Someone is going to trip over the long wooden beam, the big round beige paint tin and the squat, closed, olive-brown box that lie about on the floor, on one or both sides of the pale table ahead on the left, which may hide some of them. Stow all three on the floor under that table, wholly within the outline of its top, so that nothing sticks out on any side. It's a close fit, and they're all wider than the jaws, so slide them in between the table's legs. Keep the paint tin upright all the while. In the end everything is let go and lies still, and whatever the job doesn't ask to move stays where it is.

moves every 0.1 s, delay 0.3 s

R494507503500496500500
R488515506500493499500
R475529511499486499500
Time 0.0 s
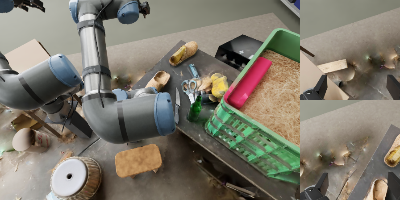C561 R476637442506588547599500487088 L348633457505587549599501488087

R468538515499482499500
R459549519498476498500
R455553521499474498500
R452556521499473497500
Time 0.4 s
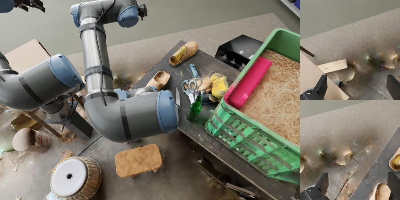C561 R469645445500588547600499502088 L348633457505587549599501488087

R452556521499473498500
R453556521499473497500
R453557522499472497500
R453556521500473497500
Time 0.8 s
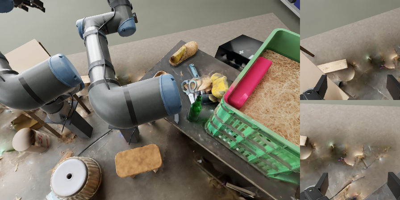C561 R454663452489589544595497531088 L348633457505587549599501488087

R453557521500473497500
R453556520500473497500
R453557521500473497500
R453556521500473498500
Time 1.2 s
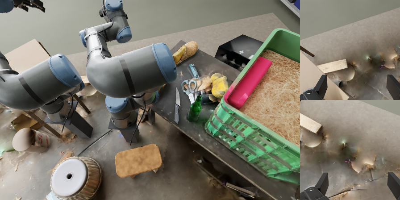C561 R435686461477590537576493565088 L348633457505587549599501488087

R453556520501473498500
R453556520501472497500
R452556521502472497500
R452556521501473497500
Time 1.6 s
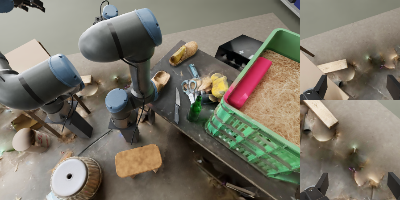C561 R420704468469591529552491585088 L348633457505587549599501488087

R452555521501473498500
R452556520501473498500
R453556521502473498500
R453556520502473498500
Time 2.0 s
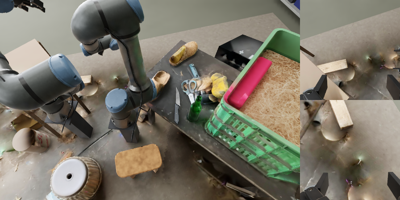C561 R402725476464592518519488597088 L348633457505587549599501488087

R453555520502473498500
R452556520502473498500
R452556519502473498500
R452556519503472498500
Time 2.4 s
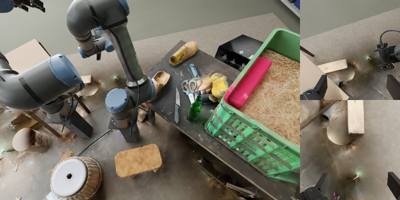C561 R383747484462592506480485597088 L348633457505587549599501488087

R453556519503472498500
R452556519503473498500
R452556519502473498500
R452556518502473499500
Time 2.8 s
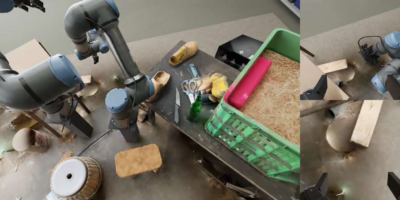C561 R365768492464593497448483583088 L348633457505587549599501488087

R452556518503473499500
R452556517503473498500
R452555518503473498500
R452555518503473498500
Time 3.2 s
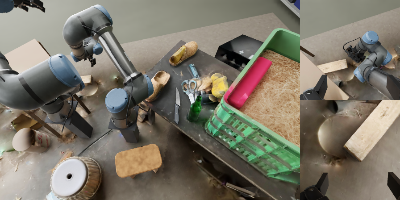C561 R347788499468594488422481560088 L348633457505587549599501488087

R451556517504473498500
R452554516505473497500
R453553515505474497500
R460544512504478497500
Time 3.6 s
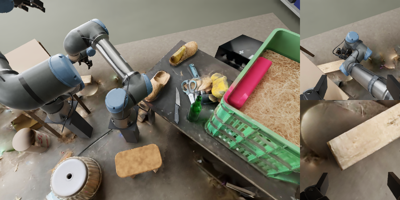C561 R331805506475595483408481533088 L348633457505587549599501488087

R466539510504481497500
R477527506503487498500
R483521504502490499500
R493510501501495499500
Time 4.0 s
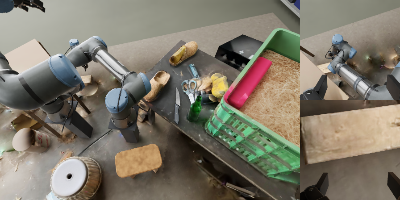C561 R315822511484597483401484502088 L348633457505587549599501488087

R497506500
R501502499
hold
hold
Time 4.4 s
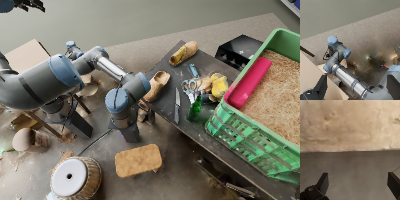C561 R309829513487598483402485490088 L348633457505587549599501488087

hold
R502509496499501501500
R504517492
R505525489498501501500
R505527488498500500500
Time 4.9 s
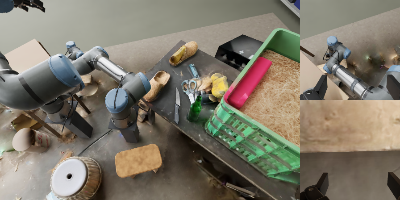C561 R309829513487598484402485490088 L348633457505587549599501488087

R502522488498499499500
R501516488498499498500
R501507487497501498500
R503504485496503498500
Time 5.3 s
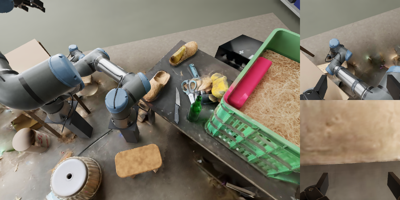C561 R311838509487597481402485491088 L348633457505587549599501488087

R504500481494506498500
R503498479493507499500
R503497474490510499500
R503497472489510499500
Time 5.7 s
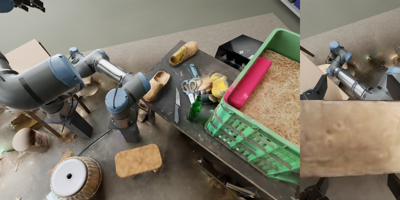C561 R312841503489597477401487494088 L348633457505587549599501488087

R503497471488511499500
R503498471489511500500
R501498471489511501500
R500498471489511501500
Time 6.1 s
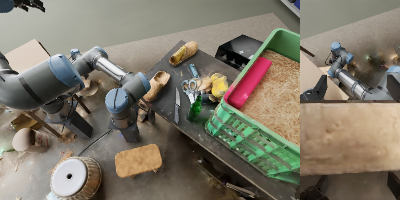C561 R314841493487593466401489508088 L348633457505587549599501488087

R498497471489511501500
R497497471490512501500
R495497471491512502500
R494497470491512503500
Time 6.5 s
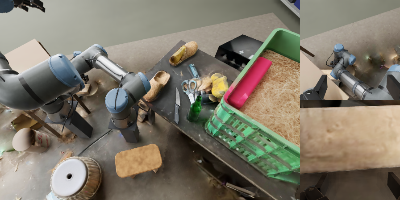C561 R314841482481587455403491524088 L348633457505587549599501488087

R492497470491512503500
R492497471491512503500
R490497472492512504500
R489497472492512504500
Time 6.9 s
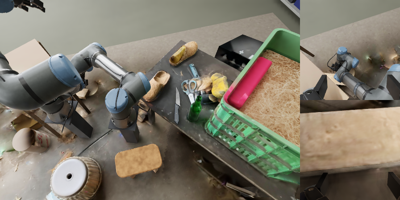C561 R313841471471581449408492539088 L348633457505587549599501488087

R487497472493512504500
R487497472494512503500
R489499476495510503500
R491500480496508502500
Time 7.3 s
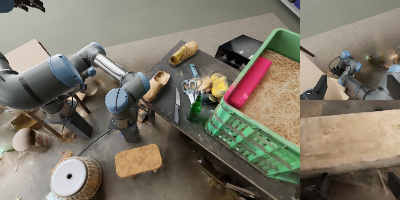C561 R309840460459574446416493554088 L348633457505587549599501488087

R495500489498504502500
R498500494
hold
hold
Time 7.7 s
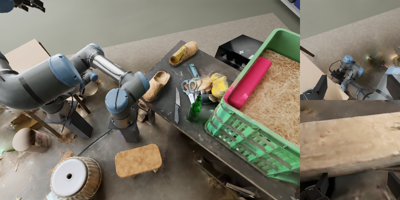C561 R306840453451570448423493563088 L348633457505587549599501488087

hold
R496500496499500501500
R492499493497500502500
R489499491497500502500
R490498492497500502500
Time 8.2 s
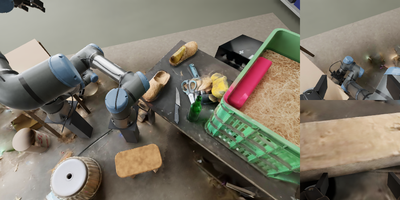C561 R306840453451569447423493563088 L348633457505587549599501488087

R494499495
R497499499
hold
hold
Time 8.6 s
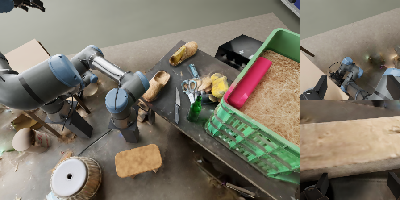C561 R303840450449566445423493563088 L348633457505587549599501488087

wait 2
R505495507499502500500 L494506495
R511490515498505500500 L487512490
R523480530496510501500 L474524480499501499500
R529472541496513502500 L467530475498502498500
R537466550495515502500 L458539468498502498500
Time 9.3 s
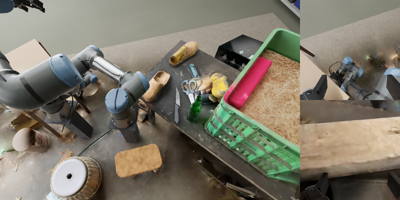C561 R304839452448565445424495565088 L346635455505587549599501489087

R538464552495516502500 L455542465498502498500
R535467548495515502500 L451545463498502498500
R530472541496513503500 L451544463497502498500
R520479529497509502500 L452545463497502498500
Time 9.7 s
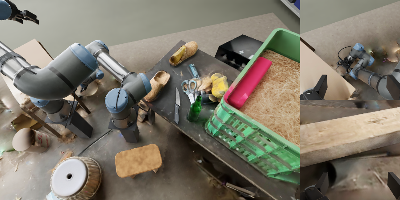C561 R317828467438561451437498578088 L331648445508588547599498486087

R515484521498507502500 L452546463497502498500
R506491511499503501500 L452546463498502497500
R503495506 L452546463498502497500
R499497502 L452546463497502498500
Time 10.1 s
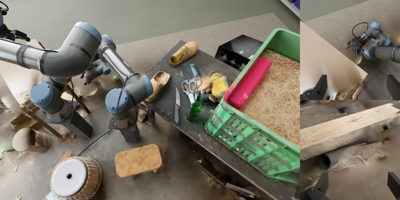C561 R325821478430557457448500585088 L316662433511589544599496484087

R499497502 L452547464497502498500
R499497502 L453548464497501498500
R499497502 L453549464498501498500
R499497502 L454550464497501498500
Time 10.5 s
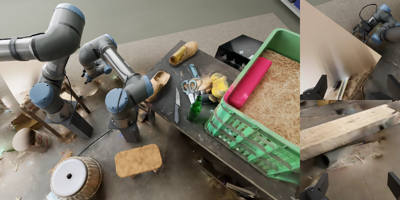C561 R327820480429557458449501586088 L296681418515590540598492481087

R499497502 L454550465497502498500
R500498501 L456551466497502498500
L456552466
L458553467498501499500
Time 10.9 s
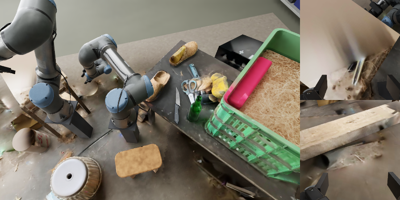C561 R326820480429557458449500586088 L278699405518591537597489480087

L458554467498501499500
L459556468497501500500
L459557468497500500500
L461558470
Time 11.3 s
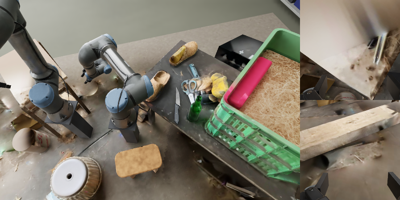C561 R326820480429557458449500586088 L262718392520592534597487479087

L462559471498500500500
L464562473498500501500
L465563473497499501500
L467564474497499501500
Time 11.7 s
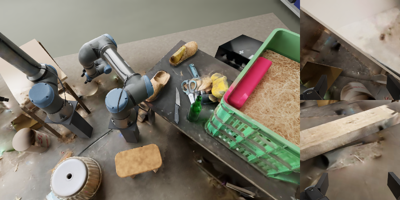C561 R327820480429557458449500586088 L247739381519593531597487479087

L468565475497499501500
L471566476498499502500
L472567477498498502500
L473568477498498503500
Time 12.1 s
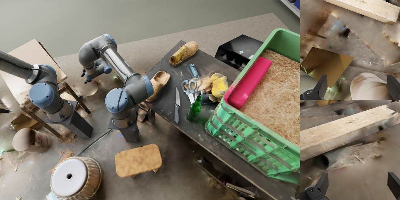C561 R327820480429557458449500586088 L236760373518594528597488480087

L474569478498498503500
L476567479498498503500
L478566479498498502500
L482557482498498502500
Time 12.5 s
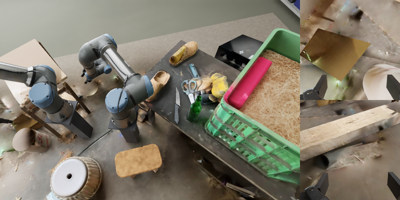C561 R327820480429557458449500586088 L226784364514596526598490483087

L485549484499498502500
L490534490
L493525492499499501500
L497512496
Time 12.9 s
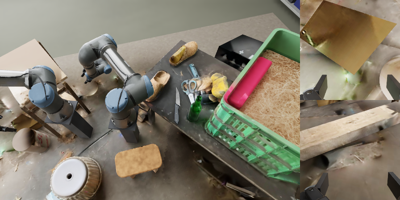C561 R327820480429557458449500586088 L217809357510597524599494485087

L499505498
hold
hold
hold
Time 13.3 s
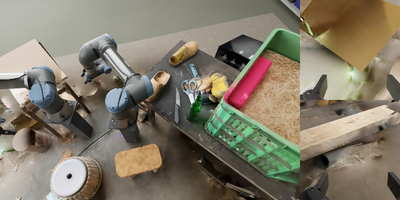C561 R327820480429557458449500586088 L215815355509597523599494486087

L500509500
L501518501
L501532502
L503539504
L504539508
L505533512
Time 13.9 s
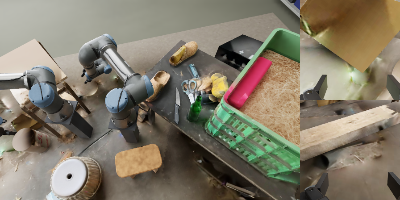C561 R327820480429557458449500586088 L216820355509597523599494486087

L505521516501500501500
L504512518
L504504518
L504502518
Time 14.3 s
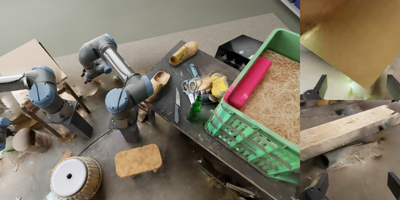C561 R327820480429557458449500586088 L217832358509597523599494486087

L504501520502500499500
L505501523
L506501531504500500500
L507501536504500500500
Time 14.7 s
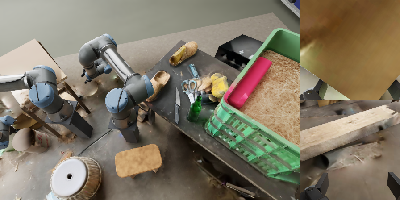C561 R327820480429557458449500586088 L218833365508597524599495486087

L508501542505500500500
L508501542504501500500
L508501543504501500500
L508501543504501500500
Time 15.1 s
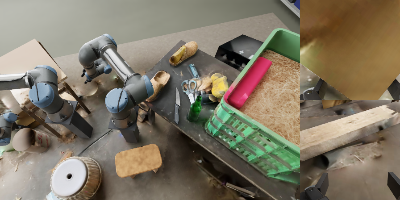C561 R327820480429557458449500586088 L220834377508595529599496486087

L508501543504501500500
L508501543504501500500
L508501543504502500500
L508501543504502500500
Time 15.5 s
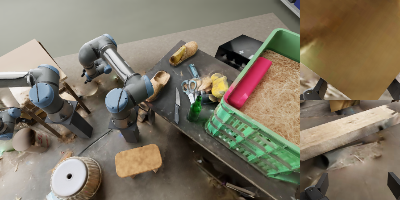C561 R327820480429557458449500586088 L222834392508594533599497485087

L508501543504502500500
L507501543504502500500
L506501540504502500500
L505500537504502500500
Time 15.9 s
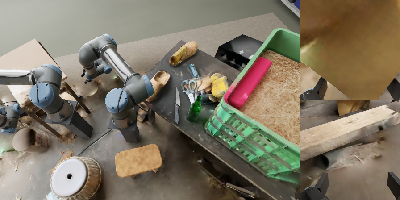C561 R327820480429557458449500586088 L225834406509592537598498483087

L504500530503501500500
L504500526503501500500
L503501520502501500500
L503501518502502500500
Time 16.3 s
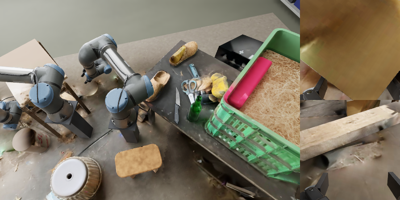C561 R327820480429557458449500586088 L227834422510590542598499480087

L502501517502502500500
L502501517502502500500
L502501518502503499500
L503501518502503499500
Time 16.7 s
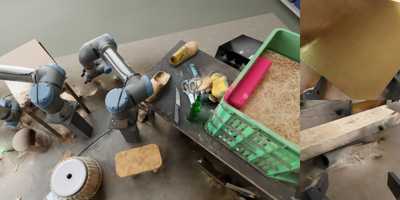C561 R327820480429557458449500586088 L228834428510589544598499479087

L503500519502503499500
L503501518502503500500
L502501519501504500500
L502501518501505500500
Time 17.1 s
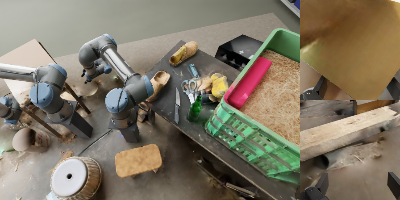C561 R327820480429557458449500586088 L228834434512588546597499475087

L502500519502505499500
L502501518502505499500
L501501517502505500500
L501501516501505500500
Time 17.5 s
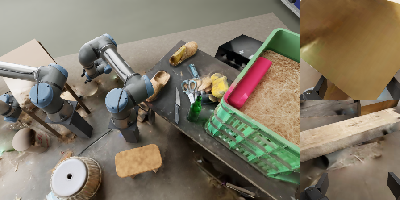C561 R327820480429557458449500586088 L228834441515588546595500470087

L501501510
L502501505
L502501501
L502501501
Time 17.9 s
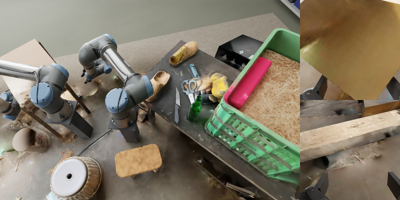C561 R327820480429557458449500586088 L228834446517587547594500465087

L502501501
L502501501
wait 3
L499500490
L497500479501500499500
L493500458503501499500
L488498445504501499500
L485497431504502499500
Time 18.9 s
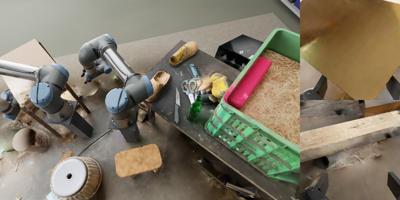C561 R327820480429557458449500586088 L229834443518586547594500465087

L483497425504502498500
L483497421504502498500
L483497421504502499500
L485497421504501499500
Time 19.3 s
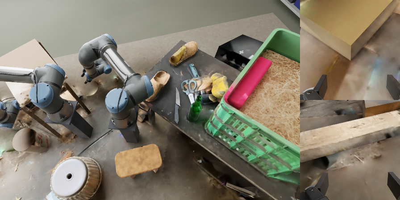C561 R327820480429557458449500586088 L225834421522583551593499462087

L485497420504501499500
L487497420504501498500
L489497420504501498500
L493498420504500498500
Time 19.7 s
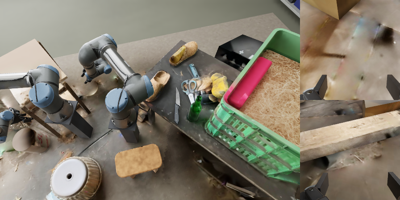C561 R327820480429557458449500586088 L220834393525579555592499461087

L496499420504500498500
L501499420504499498500
L504498420504498498500
L514498423504495499500
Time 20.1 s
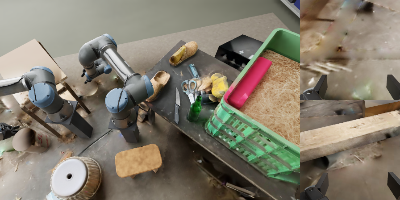C561 R327820480429557458449500586088 L218833364528576559592498460087

L521498425504494499500
L534497434504491499500
L540496441503490499500
L552495453503487500500
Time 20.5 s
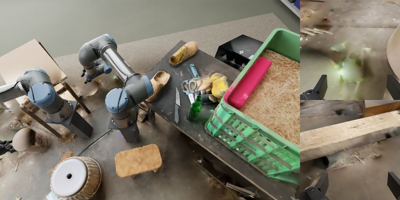C561 R327820480429557458449500586088 L221833339527572564593498463087

L556494458502485501500
L555494470502485501500
L548494476501487500500
L534495484500491500500
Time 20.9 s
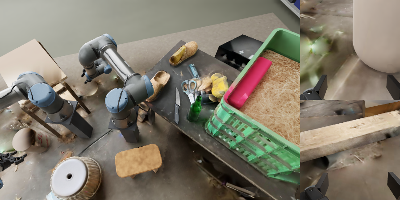C561 R327820480429557458449500586088 L240832318516568571598499479087

L525496487500493500500
L511498493500496501500
L505498495
L499499497
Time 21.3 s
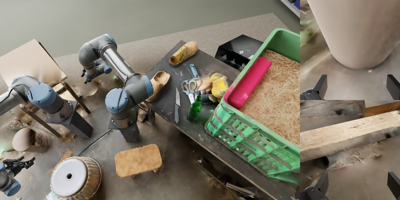C561 R327820480429557458449500586088 L254830312507567574600499492087

L499499496
L499499496
L499499497
L500499497
